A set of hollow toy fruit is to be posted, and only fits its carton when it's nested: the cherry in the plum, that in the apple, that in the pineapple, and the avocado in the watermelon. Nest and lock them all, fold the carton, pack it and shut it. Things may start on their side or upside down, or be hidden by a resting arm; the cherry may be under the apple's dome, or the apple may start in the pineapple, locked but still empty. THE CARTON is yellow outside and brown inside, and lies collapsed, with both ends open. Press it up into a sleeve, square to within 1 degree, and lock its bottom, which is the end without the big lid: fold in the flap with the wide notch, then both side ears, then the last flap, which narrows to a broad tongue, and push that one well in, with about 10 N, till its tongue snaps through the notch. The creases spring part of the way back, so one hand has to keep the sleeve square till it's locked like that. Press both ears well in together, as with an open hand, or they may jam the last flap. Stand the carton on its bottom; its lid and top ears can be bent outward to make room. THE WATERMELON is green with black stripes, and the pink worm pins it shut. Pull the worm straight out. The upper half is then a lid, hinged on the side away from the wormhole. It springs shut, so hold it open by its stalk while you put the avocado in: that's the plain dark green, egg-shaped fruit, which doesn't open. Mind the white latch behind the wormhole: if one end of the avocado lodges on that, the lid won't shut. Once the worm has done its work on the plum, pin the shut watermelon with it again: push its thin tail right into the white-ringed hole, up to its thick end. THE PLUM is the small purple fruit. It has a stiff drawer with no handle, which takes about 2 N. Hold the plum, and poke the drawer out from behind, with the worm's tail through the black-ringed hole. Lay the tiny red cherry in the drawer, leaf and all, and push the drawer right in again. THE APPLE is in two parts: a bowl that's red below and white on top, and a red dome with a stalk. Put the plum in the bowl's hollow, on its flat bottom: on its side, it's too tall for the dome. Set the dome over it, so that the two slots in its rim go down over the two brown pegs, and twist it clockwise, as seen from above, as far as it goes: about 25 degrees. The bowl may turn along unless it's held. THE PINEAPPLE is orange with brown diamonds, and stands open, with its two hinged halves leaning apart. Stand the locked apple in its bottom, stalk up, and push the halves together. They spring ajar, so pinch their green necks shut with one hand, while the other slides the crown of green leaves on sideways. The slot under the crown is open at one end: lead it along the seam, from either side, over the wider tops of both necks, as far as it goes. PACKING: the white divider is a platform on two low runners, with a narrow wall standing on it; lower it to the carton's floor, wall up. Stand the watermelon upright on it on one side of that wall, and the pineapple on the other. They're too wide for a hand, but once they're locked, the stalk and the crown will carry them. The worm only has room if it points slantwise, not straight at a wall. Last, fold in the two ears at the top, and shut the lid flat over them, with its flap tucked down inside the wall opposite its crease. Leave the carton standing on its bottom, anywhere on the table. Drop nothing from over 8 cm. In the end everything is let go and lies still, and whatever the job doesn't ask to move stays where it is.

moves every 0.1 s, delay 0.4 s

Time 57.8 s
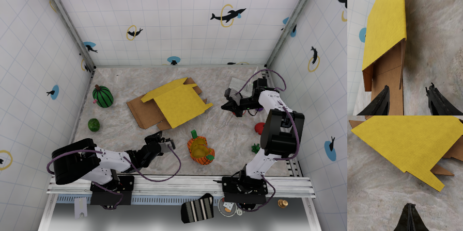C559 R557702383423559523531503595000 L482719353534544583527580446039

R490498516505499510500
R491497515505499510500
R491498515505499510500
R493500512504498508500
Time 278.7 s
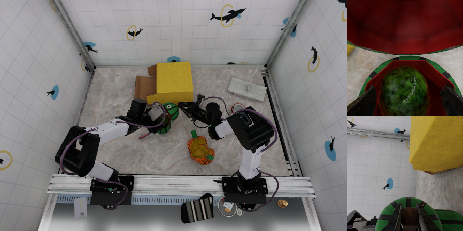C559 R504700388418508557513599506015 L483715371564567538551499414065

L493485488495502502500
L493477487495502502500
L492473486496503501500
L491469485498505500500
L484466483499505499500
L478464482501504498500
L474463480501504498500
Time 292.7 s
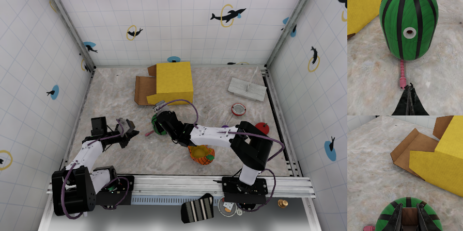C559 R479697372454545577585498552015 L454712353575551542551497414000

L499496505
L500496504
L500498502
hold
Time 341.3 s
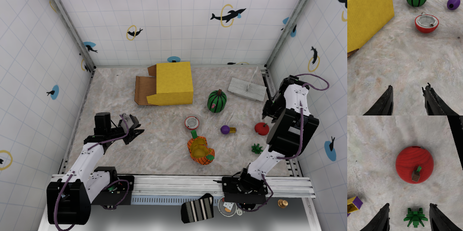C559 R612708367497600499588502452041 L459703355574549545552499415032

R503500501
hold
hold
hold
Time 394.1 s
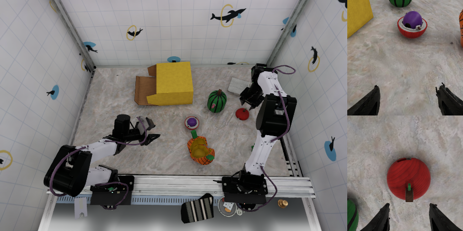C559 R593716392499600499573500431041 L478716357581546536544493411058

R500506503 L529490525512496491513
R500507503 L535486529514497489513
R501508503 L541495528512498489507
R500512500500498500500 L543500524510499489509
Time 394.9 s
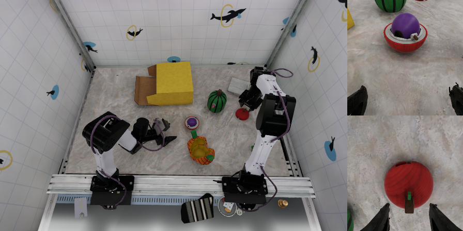C559 R593721391500600500573500431041 L497727362586537535540494409085

R500503502500498500479 L503488509505496496500
R500503501500498500479 L502491508504496497500
R500503500499498500489 L501492508503496497500
R500503500 L501494507503497498500
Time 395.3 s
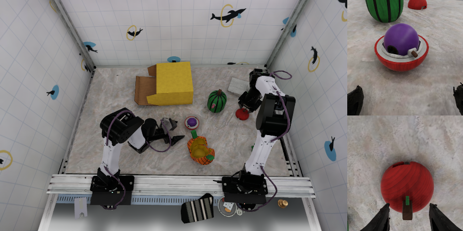C559 R593724390500600499573500431041 L506728365589530535538496408091

R500502500 L501496505
L501499502
R499498495498499501479
R498498490496500501479 L500503499
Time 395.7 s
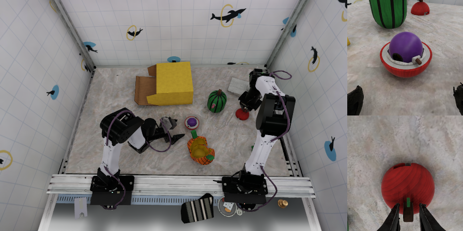C559 R593724391500600499573500432021 L506726367588527538540498408091

R498487494498501501491 L500503499
R497475498500502500491 L501502499
R486468493500501500491 L501500499
R474462489502500500491
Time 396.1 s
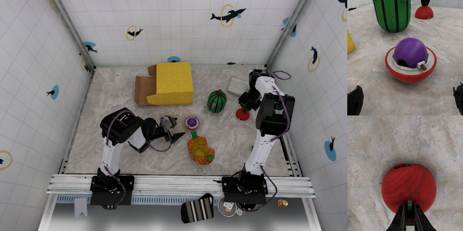C559 R593725391500600498574499433009 L506725368588525540542499409091

R470462485
R463461480502500500491
R462466475
R460472470
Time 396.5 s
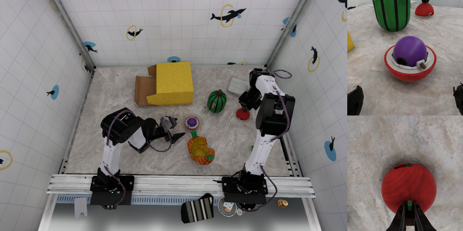C559 R593723390499600497574498433009 L506725368588526540542499409091

R471478475499503501491
R472477476500503501491
R470475476500504501491
R464473472500503501491
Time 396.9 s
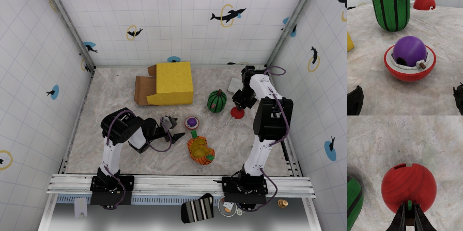C559 R583715388500600500576500436009 L506725368588526540541499409091

R470476476
R471476475500503501491
R470477474499505501491
R465475470499504501491
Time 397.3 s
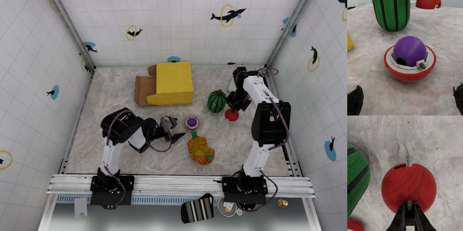C559 R572711382500600499577499436009 L506725368588526540541499409091

R471478474499503501491
R472477475500504501491
R471477475499505501491
R464475474500504501491
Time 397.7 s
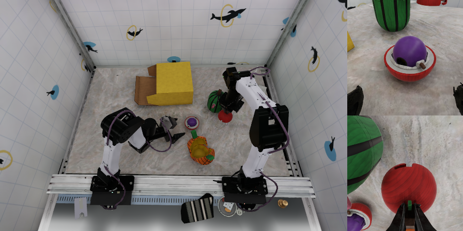C559 R564708378500600500578500437009 L506725368588526540541499409091

R471476479501504501491
R470477488502504501491
R467480495502505502491
R460483498502504502491
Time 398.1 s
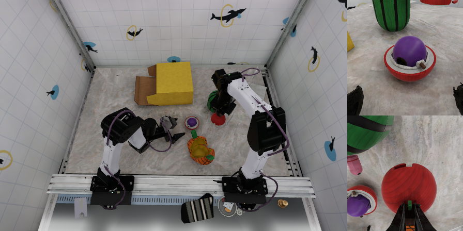C559 R552705372501600498579498438009 L506725368588526540541499409091

R469491496500504501491
R472501500498504500491
R474503505498505500491
R470502511499505500491
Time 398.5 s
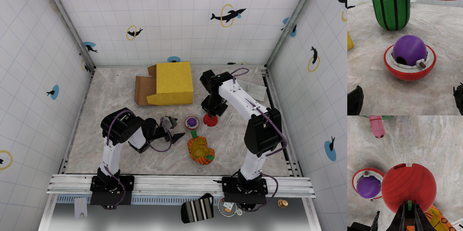C559 R541701370500600500579500439009 L506726368588526540542499409091

R476500505499504500491
R481498503500503501491
R485497503500503501491
R485497505
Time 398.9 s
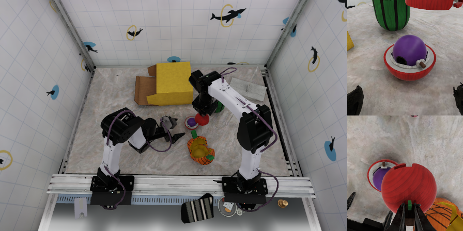C559 R533702371500600500579500438009 L506726368588526540542499409091

R484498505
R487498502500502501491
R490496500
R493497498
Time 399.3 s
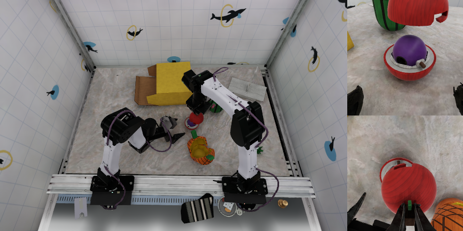C559 R525705375500600500578500438009 L506726368588526540542499409091

R495499497500502501491
R495501496499501500491
R496504496
R496504496
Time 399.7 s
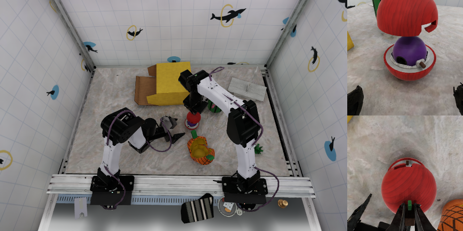C559 R523706376500600500578500438010 L506726368588526540542499409091

R496502496
R497501496
R497501496
R497501496
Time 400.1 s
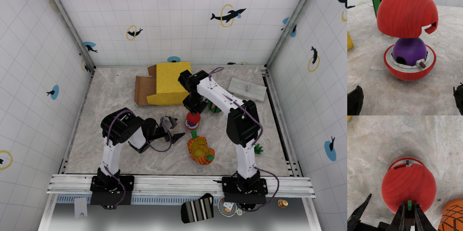C559 R522707376500600500578500438010 L506726368588526540542499409091

R497501496
R497501496
R498500497
hold
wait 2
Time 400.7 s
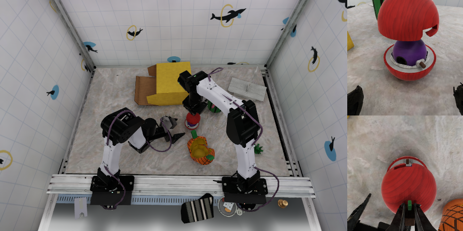C559 R522707376501600500578499438010 L506726368588526540542499409091

hold
R498504500
R496508500501499501491
R495511501
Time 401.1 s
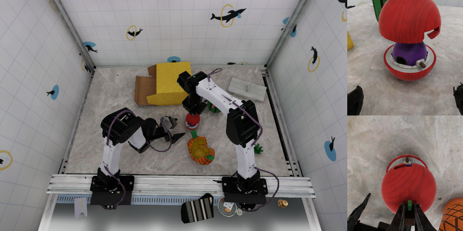C559 R522707375501600499578499437010 L506726368588526540542499409091

R495508501
R495506503
R497506503
R498505502
R499506500500499500491
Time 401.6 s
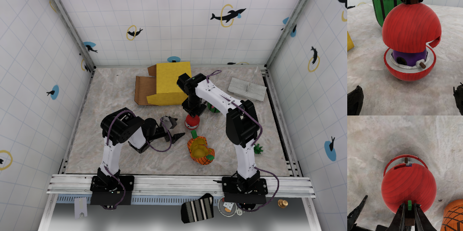C559 R521710375501600499578499437010 L506726368588526540542499409091

R500507499
R500506498
R500504500
hold
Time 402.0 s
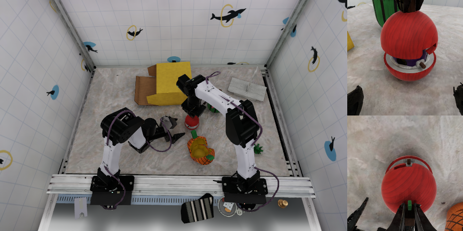C559 R521712375500600500578500437010 L506726368588526540542499409091

R499499501
hold
hold
R499498501
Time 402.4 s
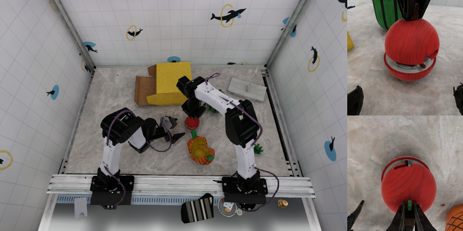C559 R521714374501600499578499437010 L506726368588526540542499409091

R499498501
R499498501
R499498501
R499498501
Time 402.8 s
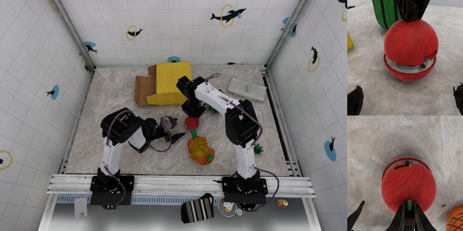C559 R521714375501600499578499437010 L506726368588526540542499409091

R499498501
R499498501
R499498501
R499499501
R499500501
R498500502
R498500502
R498501502
R498503502
R499504503
R499506502
R499508502
R500509501
R501511500
R502512498
R502513497
R502514497
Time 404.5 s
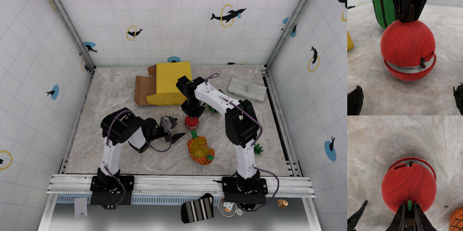C559 R520714375500600501578501438010 L506726368588526540542499409091

R503514497
R503515497
R504513498
R504513497
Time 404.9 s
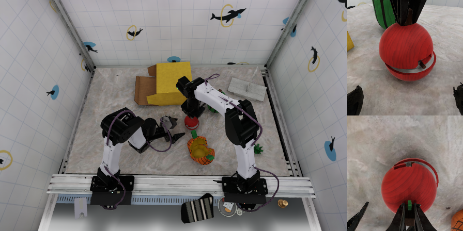C559 R520715376499600501578501438010 L506726368588526540542499409091

R504513497498500498491
R504513497498500498491
R504513497498500498491
R504513497497500498491
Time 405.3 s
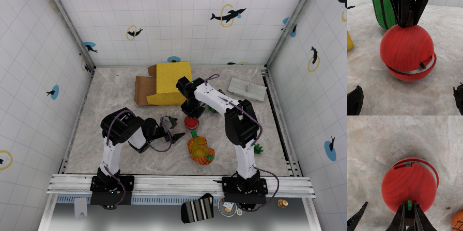C559 R520715375499600501578501438010 L506726368588526540542499409091

R505513497497500498491
R504513497497500498491
R504513497498500498491
R504513497498500498491
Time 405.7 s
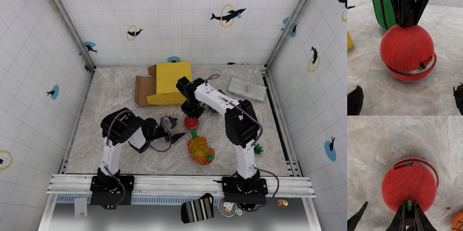C559 R520715375499600501578501438010 L506726368588526540542499409091

R504513497497500498491
R504513497497500498491
R504513497497500497491
R504513497498500498491
R504513498498500498491
R504511497497500497491
R506508496497500497491
R505506496497500497491
R505504496497500497491
R505502496497500497491
R505499496497500497491
R504497497497500498491
R504495498498501498491
R503495498498501498491
R503496499
R503496499
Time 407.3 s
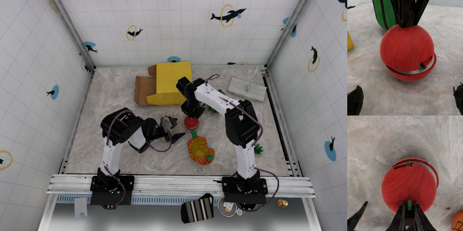C559 R520715375499600501579502438010 L506726368588526540542499409091

R503497498
R503497498498501498491
R503498498498501498491
R503498499
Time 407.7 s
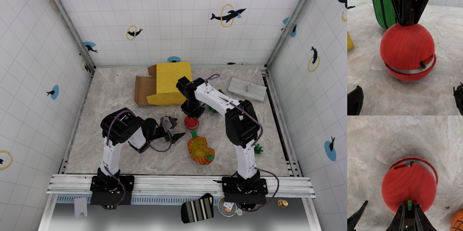C559 R520715375499600501579502438010 L506726368588526540542499409091

R503500498
R503500499
R502500500
hold
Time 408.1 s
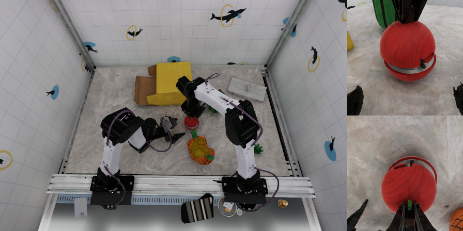C559 R520714375499600501579501438010 L506726368588526540542499409091

hold
hold
R500501502
R500502502
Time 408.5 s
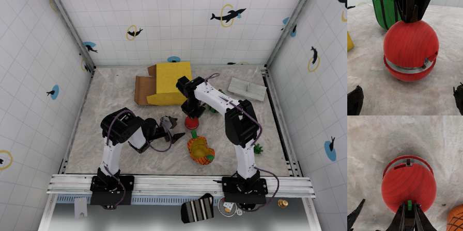C559 R520714374500600499579499438010 L506726368588526540542499409091

R500503502
R501504501
R501503501
R500503501
R500503501
R500503501
R500503501
R500503500
R500503500
R500502500
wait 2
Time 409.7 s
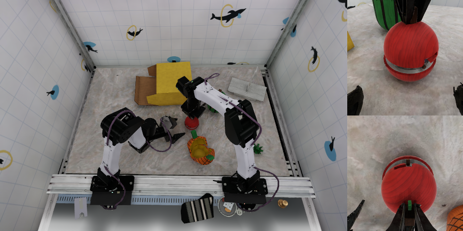C559 R521714374501600499579499438010 L506726368588526540542499409091

hold
hold
hold
hold
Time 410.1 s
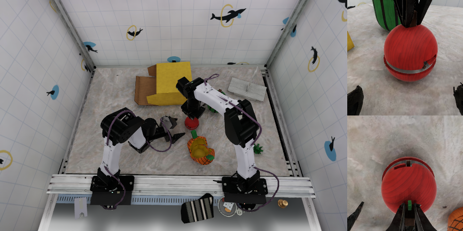C559 R521715375501600499579499438010 L506726368588526540542499409091

R500500501
R499501502
R500503501
R500504500
R500504500
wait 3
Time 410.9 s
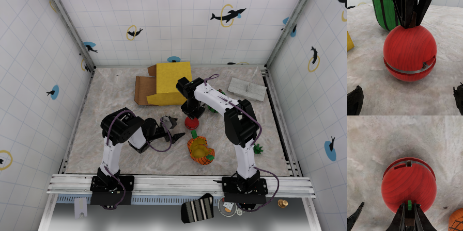C559 R520716375501600499579499438010 L506726368588526540542499409091

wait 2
R500501500
R499503501
R499504500
R500505500
R500506500
R500506499
R500504499
R500503499
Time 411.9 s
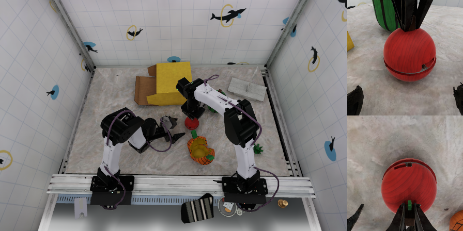C559 R520716375501600500579499438010 L506726368588526540542499409091

R500503500
R500503499
R500503499
R500503499
